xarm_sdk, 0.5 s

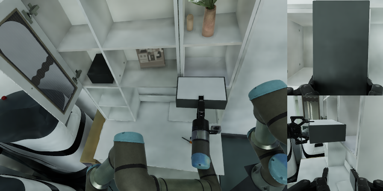R 261 -542 588, 53 81 -27, 84 -55 0, 40. L 354 -189 602, 94 -34 4, 4 -2 -100, 72. Camera -129 45 1388, 61 5 -79, -16 -97 -18
right.set_servo_cartesian([261.2, -542.3, 588.0, 179.9, -74.6, 56.8])
right.set_gripper_position(385)
left.set_servo_cartesian([354.2, -188.5, 601.7, -87.4, 0.0, -109.9])
left.set_gripper_position(698)

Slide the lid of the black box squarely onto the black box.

right.set_servo_cartesian([261.1, -542.3, 588.1, 179.9, -74.6, 56.9])
right.set_gripper_position(389)
left.set_servo_cartesian([337.3, -222.7, 572.9, -87.6, -0.1, -108.5])
left.set_gripper_position(319)
